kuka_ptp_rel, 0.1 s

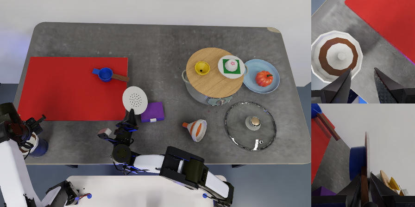R joints 73 127 69 74 85 -69, 305 64 167, 98 -22 -1, -12 -56 82, 11. L joints 28 67 64 -66 -4 -14, 216 427 184, 26 23 -94, 67 -74 0, 29. Camera -1 -3 993, 38 -3 -92, -1 -100 3

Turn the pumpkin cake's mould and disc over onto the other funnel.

R: PTP_REL {A1 -0.80, A2 -0.62, A3 -0.88, A4 -0.15, A5 0.08, A6 4.18}
R: GRIP(0.0)
L: GRIP(28.4)
